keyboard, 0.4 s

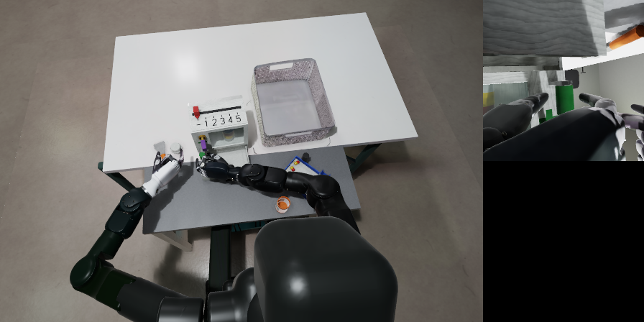R -161 937 431, -52 38 77, -84 -7 -53, 37, tips -15 78 174, -17 137 183, -23 96 122, -42 99 120, -60 102 115. L -279 898 435, -17 15 97, 98 1 17, 69, tips -4 82 171, -7 164 179, 4 105 117, 24 109 118, 42 111 116. Camera 1043, -2 91 40, 100 2 0

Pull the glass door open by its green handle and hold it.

R> s1 x16 thumb 0 5 -1 index 0 -6 -1 L> a1 z6
